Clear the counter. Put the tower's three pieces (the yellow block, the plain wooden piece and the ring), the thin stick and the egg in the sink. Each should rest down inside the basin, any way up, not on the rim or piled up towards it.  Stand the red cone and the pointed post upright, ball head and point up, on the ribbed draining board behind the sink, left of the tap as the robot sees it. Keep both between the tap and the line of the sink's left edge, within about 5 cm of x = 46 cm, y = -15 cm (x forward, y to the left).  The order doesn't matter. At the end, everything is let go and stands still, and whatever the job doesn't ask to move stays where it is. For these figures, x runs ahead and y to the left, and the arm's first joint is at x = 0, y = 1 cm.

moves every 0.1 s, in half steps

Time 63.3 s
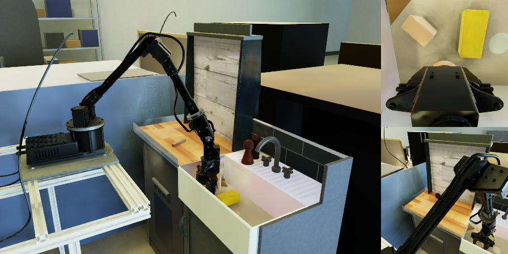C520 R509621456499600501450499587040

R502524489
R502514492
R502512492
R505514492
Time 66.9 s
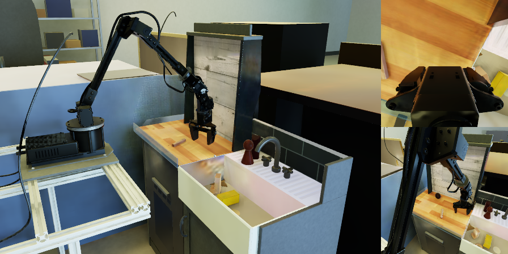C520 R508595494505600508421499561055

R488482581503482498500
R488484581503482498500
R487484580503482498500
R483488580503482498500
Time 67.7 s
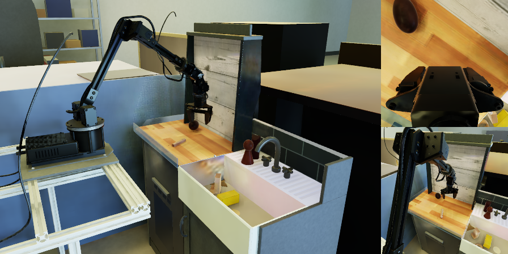C520 R507588523507599515410500543055

R482492578502484499500
R479494578503482501500
R482496578502482499500
R482502550500488500500
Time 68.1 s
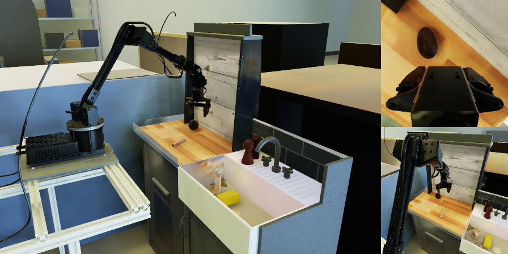C520 R506586536507598518406500534055

R483504544500488500500
R486504545500490500500
R486504545500490500500
R483510537500490500500
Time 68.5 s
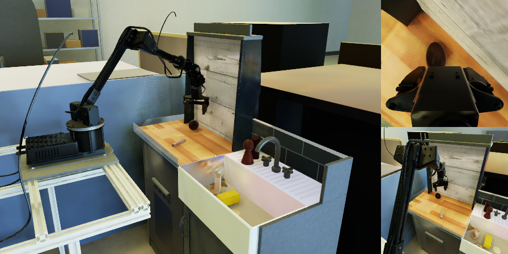C520 R505586543506598519404500529055

R486516530500492500500
R487514525501492502500
R489510516
R489510512
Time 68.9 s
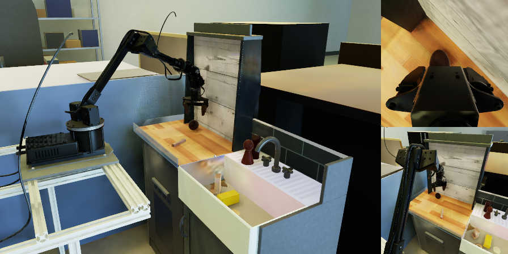C520 R504588546505598520404500527055

R490512511
R489518509
R489518509500496500500
R491514508
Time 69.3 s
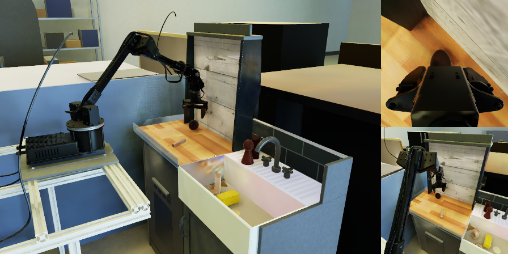C520 R504591547504598519404499526055

R491508508
R491506508
R491502508
R493502507
R493500507
R493502507
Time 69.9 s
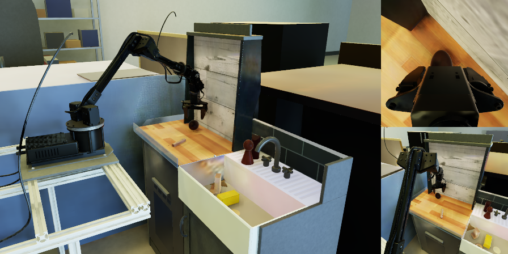C520 R503592547504598519403499526055

R492502505
R496498505
hold
hold
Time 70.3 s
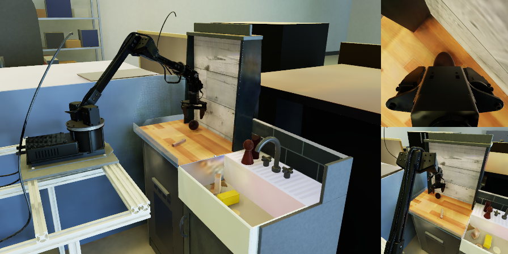C520 R503592548504598520403499525055

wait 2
R499512498500496500500
R499526498498490501500
R499532498498494501500
R501530497
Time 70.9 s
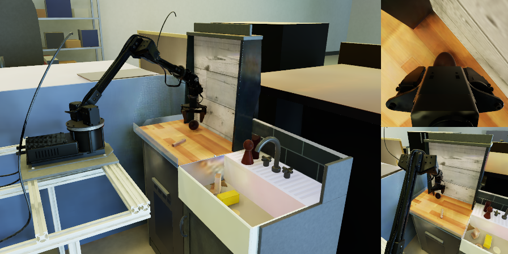C520 R503596548503598519402499521055

R502522499
R499512498
R500510500
R500514500
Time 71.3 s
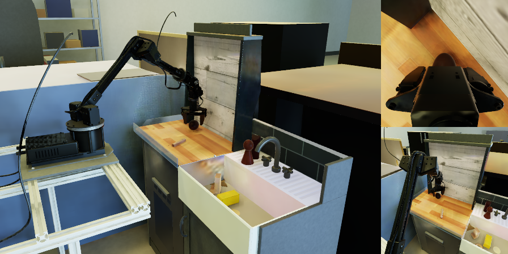C520 R503599548503598519402499521055

R500518500
R499518498
R499512498
R500506500500500500460
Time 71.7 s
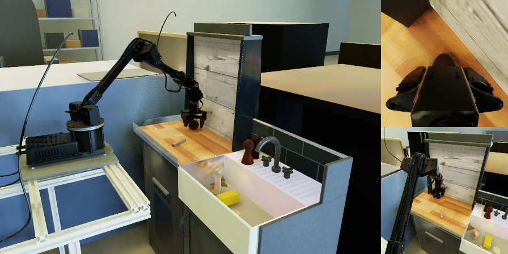C520 R503601548503598519402499521047

R500502500500498500460
R501502497500500500460
R499502498500500500461
R500502500500500500461
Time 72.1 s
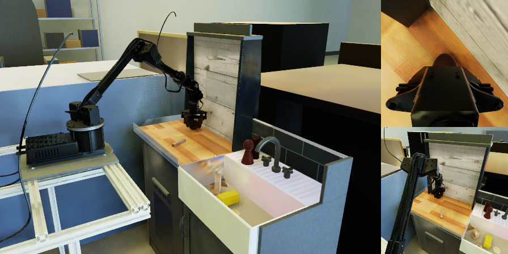C520 R503601548503598520402499520039

R500500500500500500461
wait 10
R499480498
R501460497
R507458474
R516452451
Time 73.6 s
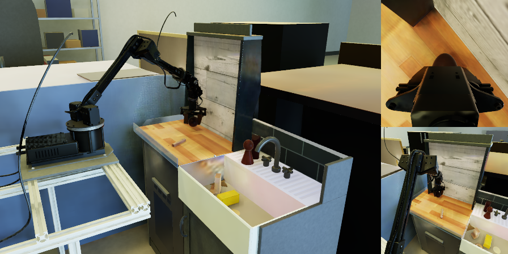C520 R502597546503598520402499517039

R518466436
R530480421
R532490417502506499490
R529492419502506499490
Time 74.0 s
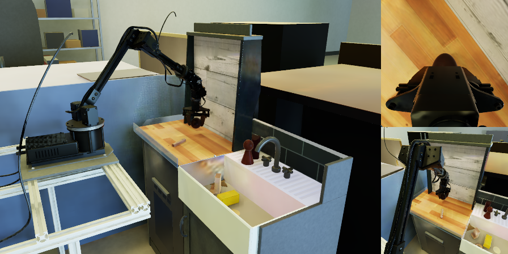C520 R505595533501598519401498517039

R527492421502506499490
R527494421501506497490
R529496419499506498490
R527496421
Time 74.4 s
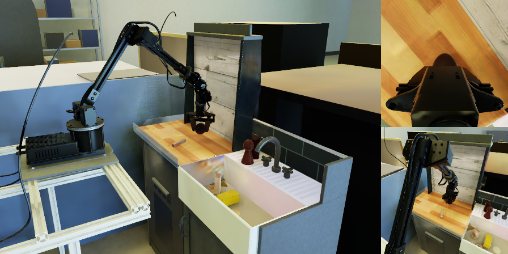C520 R508596519501598519401498516039

R527496421502506499490
R526498419502506499490
R527498416502506499490
R525498417502506499490
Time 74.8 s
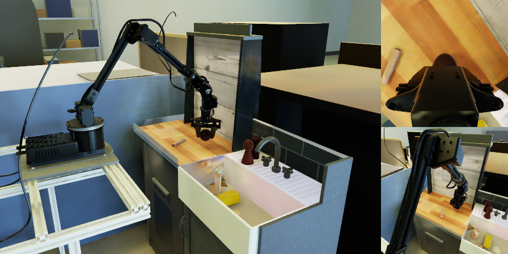C520 R512597505501598520401498516039

R525498417500508500490
R525498417499508498490
R525500417501506497490
R521502418
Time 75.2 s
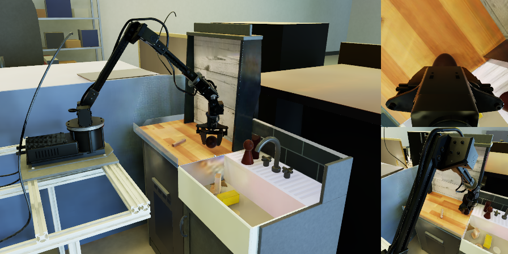C520 R516597491502598520401498516039

R521506418500506500490
R520512416500508500490
R519518419500506500490
R517522420501506502490
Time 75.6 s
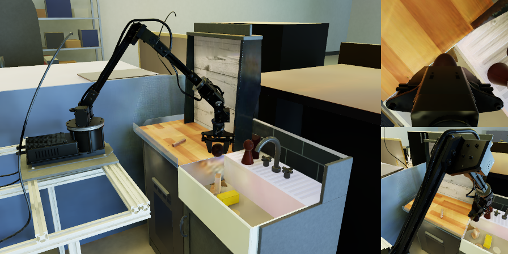C520 R519599477502598521401499516039

R515528419499506503490
R517528420500506500490
R518526422
R517528423500506500490
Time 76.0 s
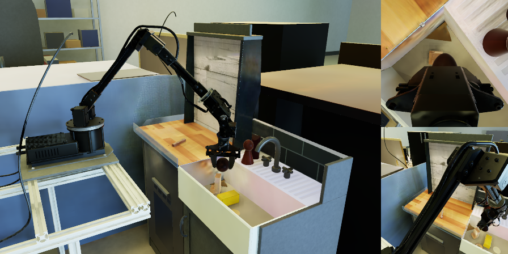C520 R522605464502598521401499517039

R515530424499506503490
R515530424501506502490
R512534423
R511534421
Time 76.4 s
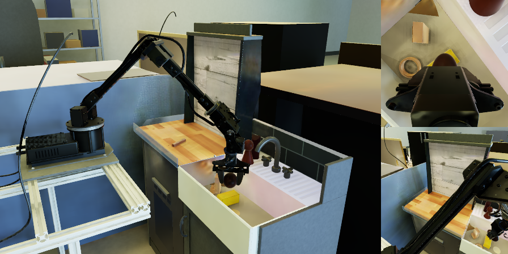C520 R527611451504598521402500517039

R506520451
R503522457
R506526458
R504526462
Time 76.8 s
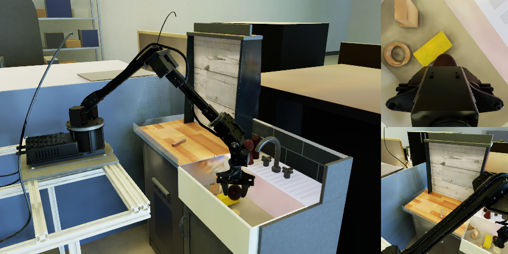C520 R528616444504598521402500519039

R499526465
R500524474
R500522481
R497514485
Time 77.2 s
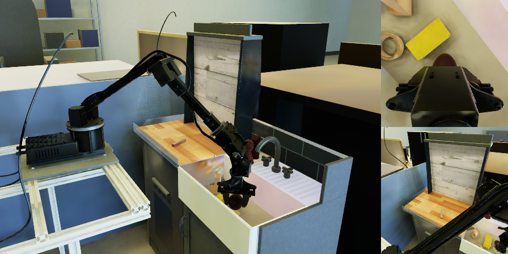C520 R529621441503598522402499519039

R499510487
R500510488
R501514490
R501514490
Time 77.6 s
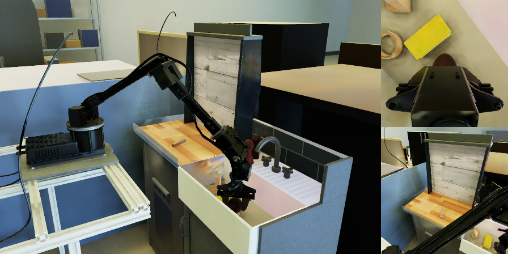C520 R528623440502598522402498519039

R501514490
R499508491
R500504493497502499514
R501500490497502499514
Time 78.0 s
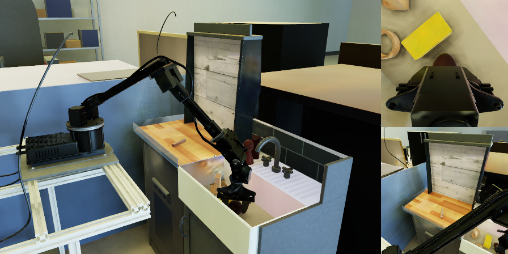C520 R528625440502598522402498519045

R500498493500500500512
R499498491
R500498493
R500498493
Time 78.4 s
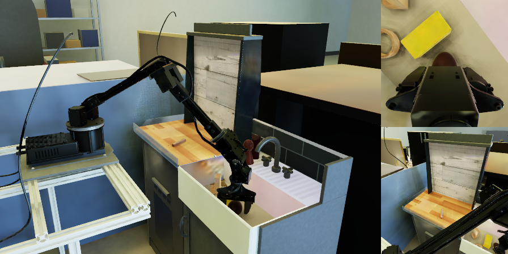C520 R528625440502598522402498519052

R500500496
hold
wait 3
R498478501
R498456504
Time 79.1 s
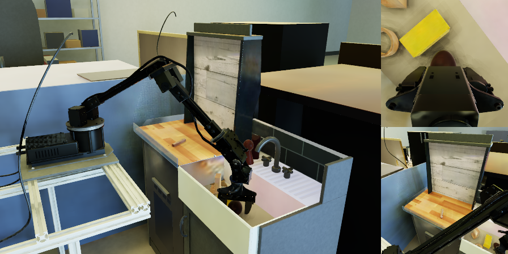C520 R529623439503598521402499519052

R490444521497504499480
R482438538497506499480
R475446554497504499490
R478454562494504499500
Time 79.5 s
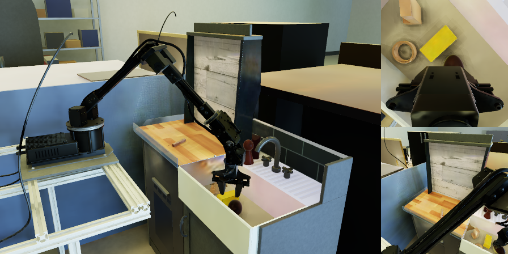C520 R524613444504598520404498527033

R474464571494504502500
R472466571496504500500
R470468572496502500500
R472468568494504499500
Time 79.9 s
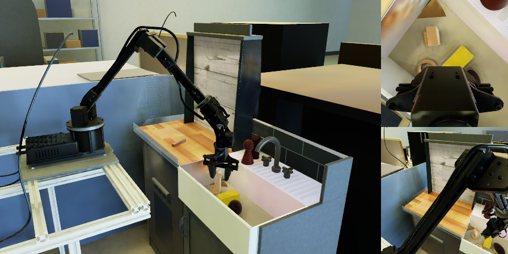C520 R519607456503598517406497535033

R471470569494504499500
R470470572496502500500
R467474571496502500500
R467476571494502499500
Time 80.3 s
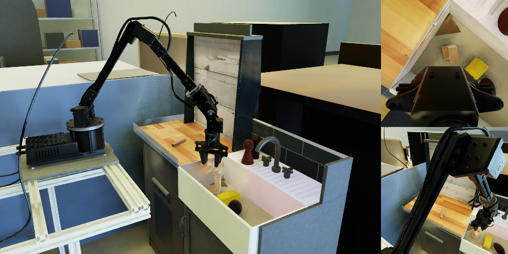C520 R513602468503599513409497542033

R466478572494502502500
R465480575496502500500
R464482573496502500500
R463484572496502500500
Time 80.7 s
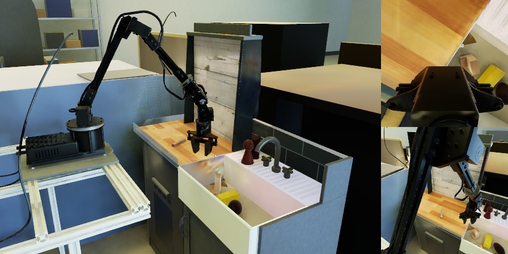C520 R507599480503600509413498549033

R463484572496502500500
R459486574495500503500
R459488574495500503500
R458488572495502503500
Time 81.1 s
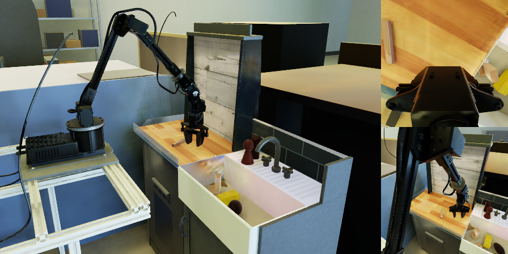C520 R501597492502600506417498555033

R458488572497502502500
R460488571497502502500
R473492546
R477496541497496499500
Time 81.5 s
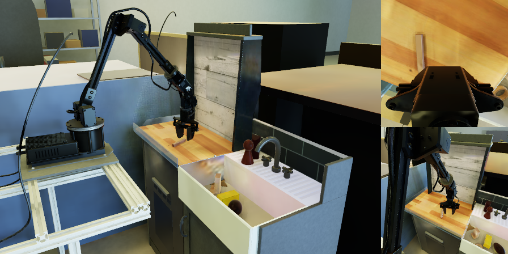C520 R494596502500600504419498559033

R477498541496502500500
R477498541
R478506536498498501500
R482510528
